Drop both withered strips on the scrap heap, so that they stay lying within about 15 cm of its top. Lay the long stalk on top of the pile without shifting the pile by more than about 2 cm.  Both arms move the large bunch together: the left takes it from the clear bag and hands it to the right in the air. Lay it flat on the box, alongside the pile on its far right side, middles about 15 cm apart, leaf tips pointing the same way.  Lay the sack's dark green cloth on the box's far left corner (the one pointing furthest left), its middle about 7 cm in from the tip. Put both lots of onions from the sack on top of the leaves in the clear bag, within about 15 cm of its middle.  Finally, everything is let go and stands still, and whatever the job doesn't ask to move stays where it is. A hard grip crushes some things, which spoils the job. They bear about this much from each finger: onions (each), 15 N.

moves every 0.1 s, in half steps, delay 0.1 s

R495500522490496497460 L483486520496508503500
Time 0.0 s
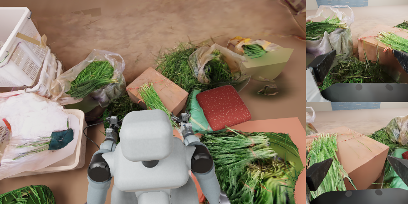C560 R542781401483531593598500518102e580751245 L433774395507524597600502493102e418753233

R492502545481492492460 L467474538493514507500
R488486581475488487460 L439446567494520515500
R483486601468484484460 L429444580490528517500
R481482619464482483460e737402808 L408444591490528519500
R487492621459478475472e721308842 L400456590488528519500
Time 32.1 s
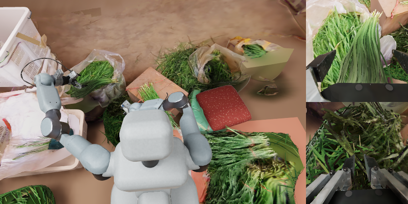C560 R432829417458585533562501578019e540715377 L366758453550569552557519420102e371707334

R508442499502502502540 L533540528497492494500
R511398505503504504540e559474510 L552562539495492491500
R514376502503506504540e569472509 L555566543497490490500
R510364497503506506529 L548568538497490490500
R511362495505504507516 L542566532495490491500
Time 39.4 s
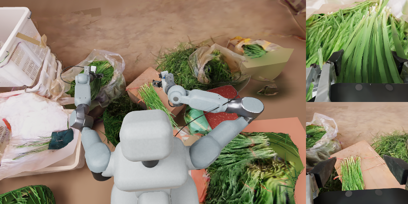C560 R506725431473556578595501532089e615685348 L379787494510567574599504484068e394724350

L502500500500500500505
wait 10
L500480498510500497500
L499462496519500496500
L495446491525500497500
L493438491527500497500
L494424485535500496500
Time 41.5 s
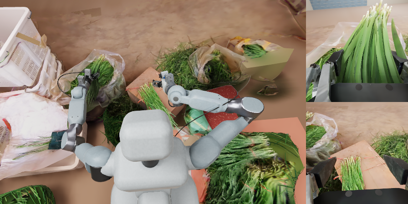C560 R506725431473556578595501532089e615685348 L379760485514522596599502485069e381740323

L486420438547500494500
L482426433547500494500
L479436427545498496500
L478440423543498493500
L481452425541498493500
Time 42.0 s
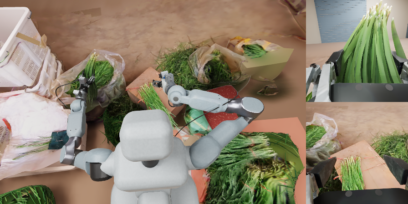C560 R506725431473556578595501532089e615685348 L376741466514476596599502486069e381749306

L481460429539498495500
L480472437533498496500
L477476443529498496500e542538489
R473490509505502505500 L480478447527498495500e549542496
R445478519511504511500 L476482449527496495500
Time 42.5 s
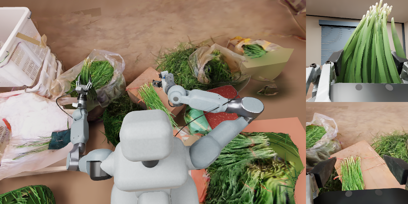C560 R506724432473555579595501532089e613685350 L375735451513451586599501485069e388756300

R408472527518506520500 L476462465518496498500
R393464535521510525500 L482444482508496499500e519514494
R381468533521508527500 L509426493506496501500e527520493
R384466538523508527500e392556573 L526424499506492501500
R386472538521510525500e385560562 L573452511504486501500
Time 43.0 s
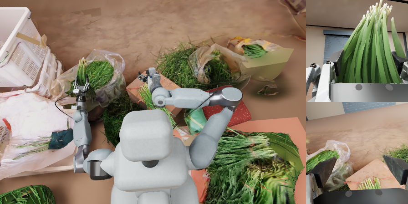C560 R481712440469531590595515527089e594690366 L374725446509443581599500489069e397762299

R388472538519510527500 L608474520504482501500
R409474533515508522500 L638490524504484501500e607550514
R434486528512508516500 L630486523504480501500e614544521
R468498516505504507500 L618482521504478499500
R491510505e488516500 L622480524504480501500
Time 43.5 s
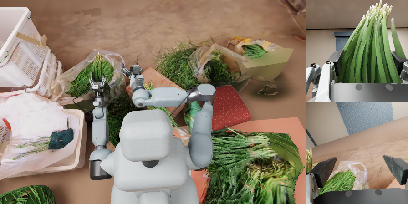C560 R458704448472510595592529524089e570699377 L402724452495443582600501507069e416770301

R502508502e500512498 L626482526504480499500
R500506500 L628486526504480499500e561500540
L626490526502480500500e545494544
L630494527502482502500
L608494520502488500500
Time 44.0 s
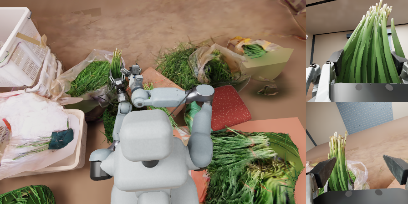C560 R457705448472511595593529524089e569700377 L433723458478442578596501528069e436772309

L581496516502490500500e506486545
L535496508502492502500e484490532
L521490507
L498492502
L496492499
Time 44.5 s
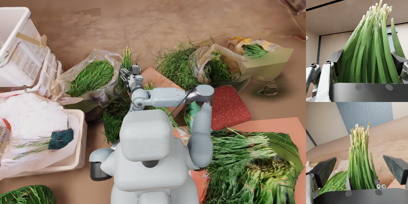C560 R457705448472511595593529524089e569700377 L447723461473442577594501534069e442771316

L496490499
L498490500
L498492500
L500496500
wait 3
R493502521500500500495
R489504541500500500495
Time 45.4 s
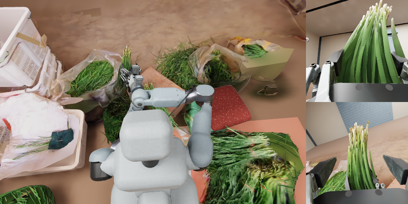C560 R456705450471511595592529525089e568700378 L446722461473441576594501534069e441770316

R489504553500502500490
R489504557500502500490
R487504557500502500490
R489504557500502500490
R489504555500500500493e478516501
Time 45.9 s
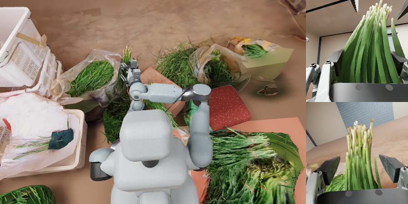C560 R452706463471511595592530524074e564701378 L447722461473441576594501534069e441770316

R491504553e480518501
R498504532500502500490
R501500510500502500495
R498498500500500500490
R498498500500500500490
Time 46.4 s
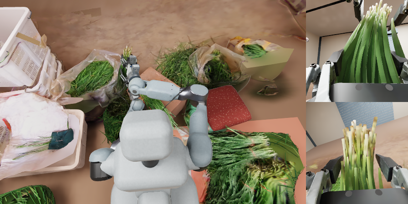C560 R451707470472511595592530524063e561703379 L447722461473441576594501534069e441770316

R498500500500500500490
R498500500500500500490
R500500500500500498490
R500498500500500498490
R500498500500500500490
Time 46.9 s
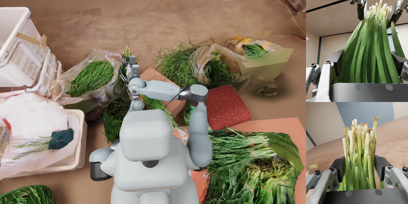C560 R451707470472511595593529524047e561703379 L447722461473441576594501534069e441770316

R502498500502500500490
R502498500502500500490
R500498500500500500490
R500500500500500500490
R500500500500500500495
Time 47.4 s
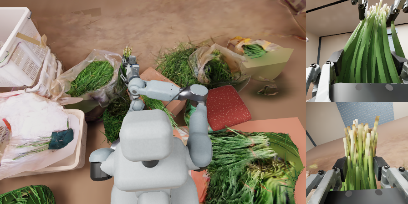C560 R451707469472511595593529524042e561703379 L447722461473441576594501534069e441770316

R500500500500500500495
R500500500500500500495
R500500500500500500505
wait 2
L498500500500500500534
L498500500500500500534
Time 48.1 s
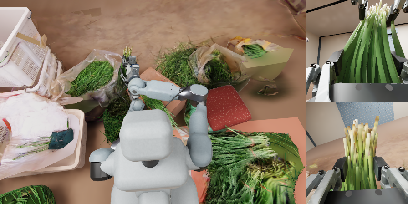C560 R451707469472511595593529524042e561703379 L447721460473441576594501534077e441770316

L500504502500500500524
L500504502498500500507
L500504502
hold
hold
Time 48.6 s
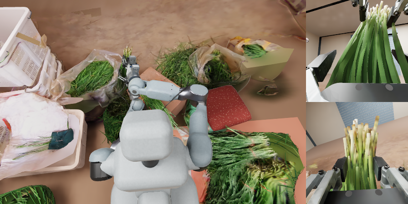C560 R451707470472511595593529524042e561703379 L447721461473441576594501534101e441771315

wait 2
L509506473
L519512446
L524516420498502500500e461516439
L522516408496502498500e446514431
R531498496 L484510421481500492500
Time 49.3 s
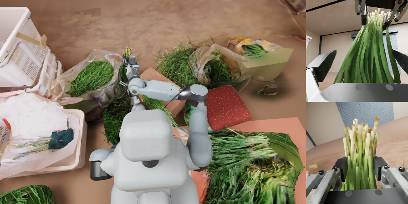C560 R451707470472511595593529524042e564703378 L449726447472443577594501535101e435773305

R562496490 L447508441466500486500
R597496484 L407490452462498483500e426496432
R610494474 L396488461460496481500e419490455
R594496472e596518458 L421476470471498486500
R564496470e572522461 L444480477479500489500
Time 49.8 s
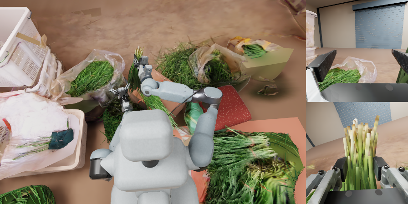C560 R476706467473511596593528523042e582703372 L429730437465479591593500536101e421773290

R550498468500494502500 L448492481479498489500
R558496473 L446492481479498489500e466490502
R558498471500496500500 L448490483481498492500e459488507
R553498466500494502500 L445484485481498494500
R553498464500494502500 L447490485479498491500
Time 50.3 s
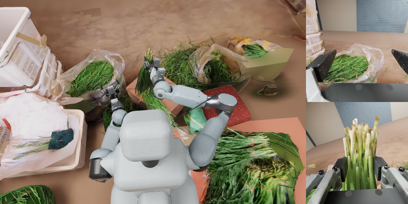C560 R489706461470511595592529526042e597704362 L417731433463501593593500537101e415771288

R553498464502494500500e559508445 L443486485481496492500
R544498467e549508450 L451488488485498492500e463486523
R538500471500496502500 L459488489487498492500e432474524
R532496472500494502500 L461488489486498496500
R534496474 L465488492488498497500
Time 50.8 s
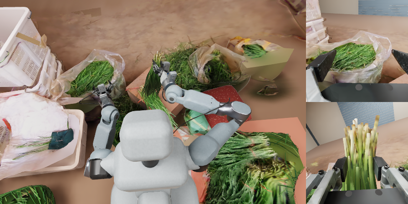C560 R503705453466510594591529530042e612704349 L404732430463522590592499538101e404766293

R536498474500496500500 L465490492488498497500
R534500474 L467494492486500496500e411440517
R544498469500496502500 L455494488485498494500e409430515
R549498464500494502500 L446494483481494494500
R555496465502494500500 L440496482481494492500
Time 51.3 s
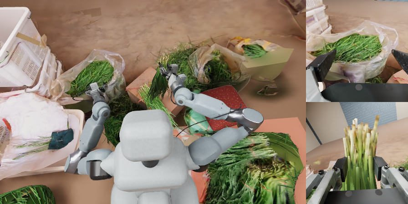C560 R513705448463509593590529532042e621700336 L396733427464537585592499540101e384753296

R553498464502494502500e539484418 L439496484481494492500e435430504
R579498450500492502500e545468381 L416512463477482487500e444438495
R603498436500490502500 L396524446476472483500
R617498434502492500500 L393536436480466479500
R611502433502492500500 L396542432482462480500e430394451
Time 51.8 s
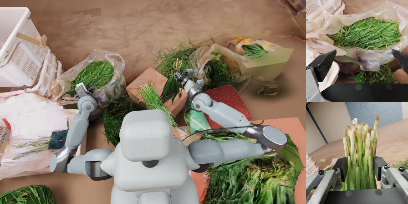C560 R534703435456507590587530540042e632691308 L376738417459559570585495553101e371739295

R598534456 L400546429480460481500e415354443
R586562477498498500500 L392544426480460485500
R549552492 L439532456487478490500
R524522501 L477510487496494499500e491476491
Le494486497
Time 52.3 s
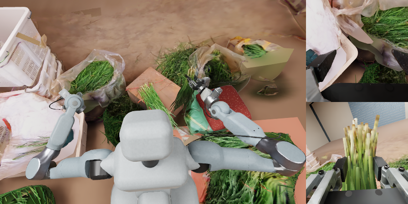C560 R553711427453507588585529543042e633679286 L356747403453573549566493575101e359718286

hold
hold
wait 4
R510542501 L459520471491484491500
R520582503 L419540439484468482500
R519614508494502499500 L392542428482460480500e481428471
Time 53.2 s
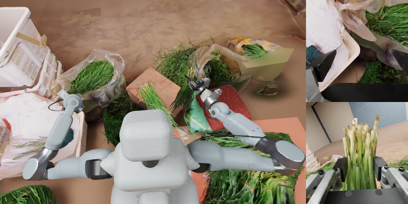C560 R553715427452506588585530544042e633680288 L352751399453578542560493579101e358714285

R509612509494502497500 L394544426482460480500e485430478
R488588535489502495500 L396548426482458482500
R476564559483502492500 L404556427482456482500
R473536557485500490500 L433548443486462486500e493456507
R476530543485500490500 L453534460491470493500e495466509
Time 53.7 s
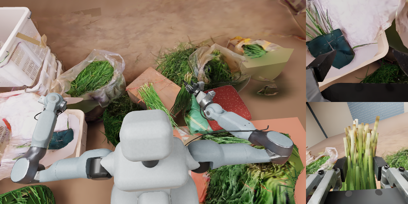C560 R551734437454515588587529540042e633688302 L328765379460591511524500597101e355702281

R477528537485500492500 L464530469493476495500
R477526537485500494500 L472534470493476495500
R477526537487500494500 L477532473495476495500
R475526535487500492500 L479530473497476496500
R475526535487500492500 L479528475497476496500
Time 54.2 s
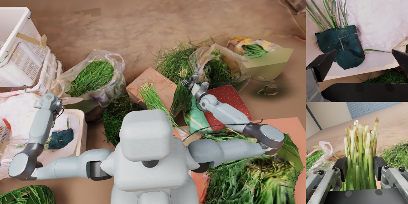C560 R546738447456526586589528537042e631695312 L322773372462593498505504600101e355698284

R475524535487500492500 L481530475495478495500
R469536553483502490500e474546563 L481530475495478495500
R463548566477502487500e461556582 L481530477497478496500
R465556570477504489500 L487518488498488498500
R467560568477504487500 L496504498
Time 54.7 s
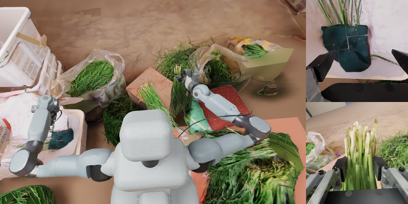C560 R537748462461544581592525530042e623705330 L317780366467594488486508599101e355698287

R468566564478502485500
R472568563478504485500
R481574554478504485500
R484576548478504485500
R491580541478504485500
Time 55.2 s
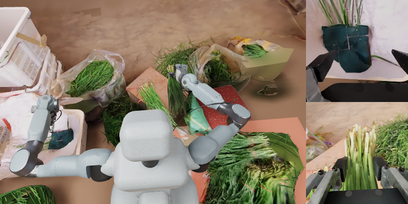C560 R529764475469562572595519525042e610711349 L317780366467594488486508599101e355698287

R492582535480504485500
R494578530480504485500
R495574526480502485500e441482553
R497572522482502486500e441474551
R499570520482500486500
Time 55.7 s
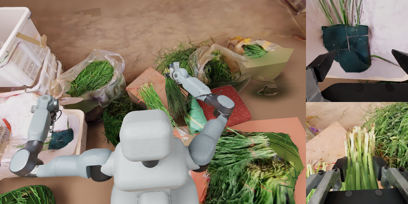C560 R525784483479578559597511520042e592711364 L317780366467594488486508599101e355698287

R502564516481500488500
R506556515483502488500
R509550511487502488500e444482531
R507544509487502490500e444476529
R509542509487502488500
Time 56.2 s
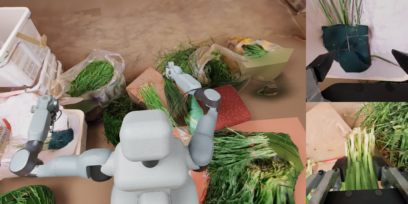C560 R523797485485586548598506520042e579709372 L317780366467594488486508599101e355698287

R509542509487502488500
R511522507493502493500
R515502508
R513496506
R507496505
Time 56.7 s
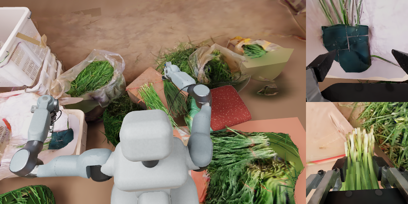C560 R523804486490590542598503518043e568705377 L317780366467594488486508599101e355698287

R506496503
R506496503
R504498502
hold
hold
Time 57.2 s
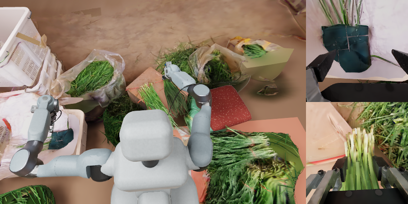C560 R524803487490590543598502518043e568704377 L317780366467594488486508599101e355698287

hold
hold
R500500500500500500533 L504528499496496501500
R500500500500500500533 L506556497492494501500
R500500500500500500524 L510580497490494501500
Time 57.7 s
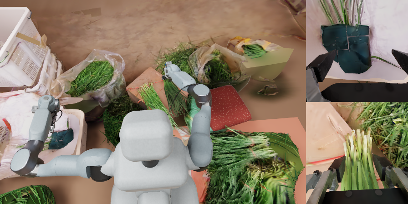C560 R524803487490590543598502518059e568704377 L318784366467593486484510598101e355700289

R500502498500500500507e495482505 L506584497490492501500
Re493476505 L509586495488492500500
L509586491488492500500
R500476486 L505564495492494501500
R500452472 L500544498494496501500
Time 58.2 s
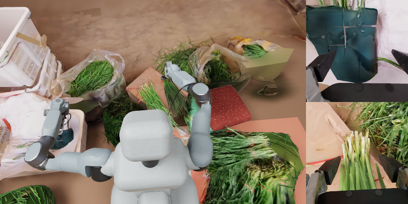C560 R525802486491590543598501518074e569700377 L321804365468591475478519596101e358711298

R507428465502498502500 L496528498
R508424455504496502500e567422480 L500522500e501498510
R526426439510496503500e594416461 L496516499e499492506
R546432425514494502500 L496516498
R560444407515494506500 L498510498500500500460
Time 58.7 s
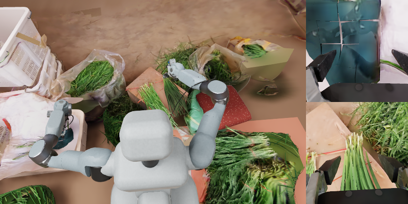C560 R530783478489586549598501520074e588687370 L320811365468591473477521595101e359714302

R559450401519492508500 L502506500500500500460
R563454397519492508500 L504506502500500500460
R560456395517492508500 L505508505502502498460
R560454395517492508500 L508510503500502498460
R557456396517492510500 L508510503500502498460
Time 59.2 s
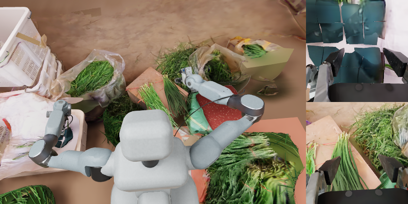C560 R550764458483572567597499526074e618682342 L319811365467590473476520595071e359714302

R557460398517494512500 L510512497498502498460e498492504
R555460400517494512500 L510514497498502498460e497490506
R541472416511494511500 L511514495498500498460
R526484435507496511500 L511514495498500498460
R505502460501498508500 L511514495
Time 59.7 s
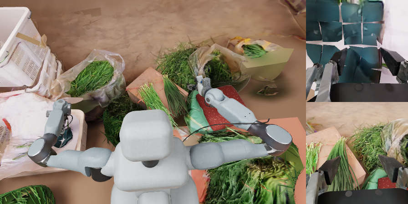C560 R566749439476558578595497532074e633685307 L319810366467590473476520595063e359712302

R491514479495500507500 L511514495
R484516486495498507500 L511514495
R487518488495500507500 L511516495
R489520489493500507500 L511516495
R487520488493500507500 L511516495
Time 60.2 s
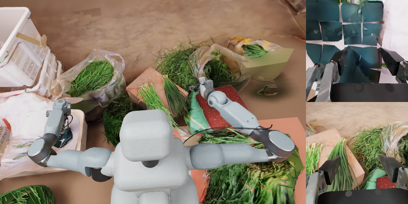C560 R567748436474556579595498532074e633687301 L319810366467591473475519595062e359712302

R493514493 L511516495
R497508496 L511516495
R499506496 L511516495
R498502498 L511516495
L511516495
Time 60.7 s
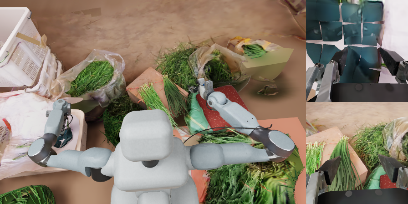C560 R566750435473557577595501532074e633687301 L319810366467591473475520595061e358711301

L511516495
L511516495
L511516495
L511516495
L509516495
L509516495
L511516495
L508512497508504503490
L508510497517506508490
L508504499528512516490
L508500501536514521460
L510502501530514516460
L514508498523512511460
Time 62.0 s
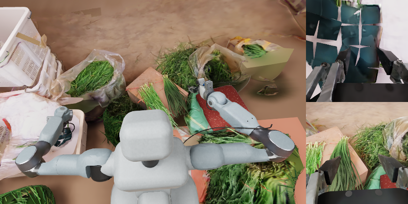C560 R566750435473557577595501532074e633687301 L318807367455589496478494597047e355701289

L513508494521508509460
L516504486519506508465
L514506484517506508476
L512506485515506506476
L510504485517504506476
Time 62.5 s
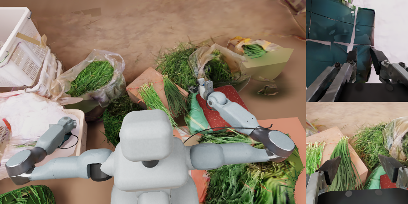C560 R566750435473557577595501532074e633687301 L319806369447583519486470594025e354690282

L510504485517504506490
L512506487512504503490
L510506487510502501490
L509506489512502500490
L509506489512502500490
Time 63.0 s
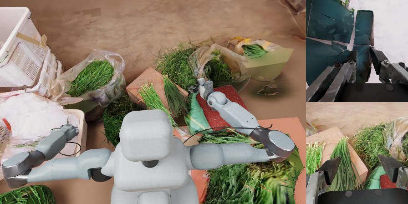C560 R566750435473557577595501532074e633687301 L319805368443576531491457590025e354686278

L507506491508500499490e503508476
L507508491
L507508493
L507506493
L507506493
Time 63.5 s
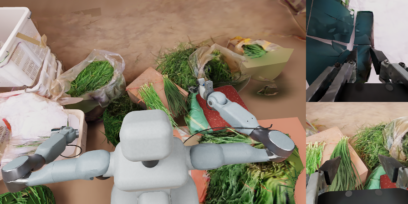C560 R566750435473557577595501532074e633687301 L319805368442574535491452587025e355688275

L507508493
L505508495
L505506495
L505506495
L505506495
L505506495
L503506494
L503506494
L505506495
L505506495
L503506494
L503506494
L505506495
L506480499
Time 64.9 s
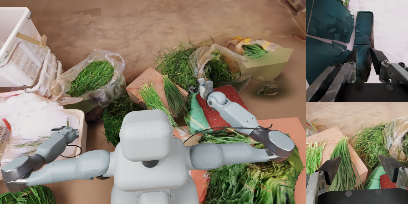C560 R566750435473557577595501532074e633687301 L320805368442574535492452587024e355687275

L510454501496500498490
L509448509494502497490
L507448525492504499490
L505454525490502499490
L503452525492502499490
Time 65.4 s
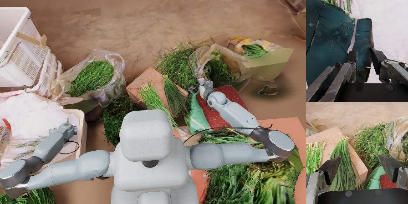C560 R566750435473557577595501532074e633687301 L322798366445579528491461592024e355687271

L507452527488504497490
L509452527482504496490
L506450531480504497490
L504450529480504497490
L506438531472506494490
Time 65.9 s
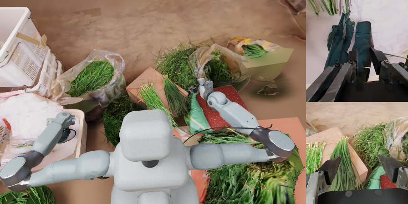C560 R566750435473557577595501532074e633687301 L326789368450585513493480598024e355688276

L510426534465506493490
L507430539472504494490
L504448531480504495490
L496472516492500499490
L494486515
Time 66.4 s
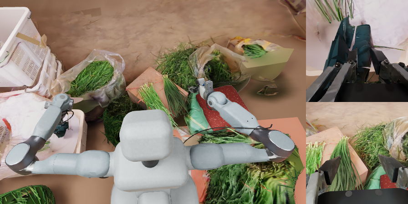C560 R566750435473557577595501532074e633687301 L330776372455589492497508600024e354689290

L495494507
L497494508
L497494508
L497494508
L497494508
L499496506
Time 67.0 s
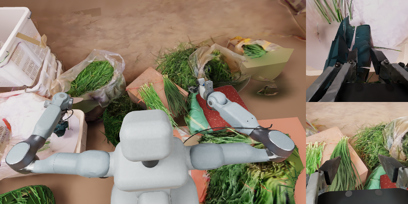C560 R566750435473557577595501532074e633687301 L329775373455589492497507600024e354689291

hold
hold
hold
hold
L516492518500512500490
L532484534500522502490
